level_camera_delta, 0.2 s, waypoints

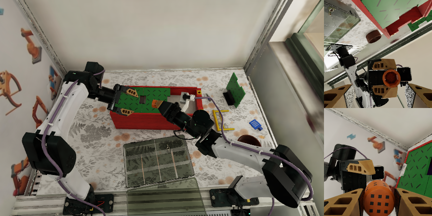R -3 610 413, -78 -6 62, 23 89 38, 31. L -107 615 419, 87 49 0, 26 -46 85, 56. Camera 879, 1 84 54, 100 -1 0

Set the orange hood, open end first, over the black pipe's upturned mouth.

R507519510505501469469 L478510499520509509501
